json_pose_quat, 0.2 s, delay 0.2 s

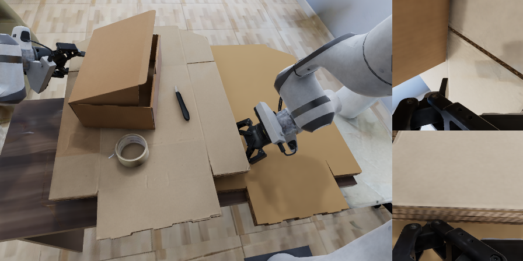R 397 -232 49, -6 79 -61, 100 6 -2, 88. L 792 258 102, 45 -71 -55, -3 60 -80, 88. Camera 78 5 718, 51 -17 -84, -17 -98 10
{"right": {"position": [0.397, -0.232, 0.049], "rotation": [0.327, -0.618, -0.650, -0.297], "gripper": 0.088}, "left": {"position": [0.792, 0.258, 0.102], "rotation": [0.199, -0.116, 0.872, -0.431], "gripper": 0.088}}

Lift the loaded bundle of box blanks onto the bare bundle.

{"right": {"position": [0.400, -0.295, 0.057], "rotation": [0.336, -0.611, -0.645, -0.311]}, "left": {"position": [0.768, 0.164, 0.122], "rotation": [0.179, -0.104, 0.873, -0.442]}}
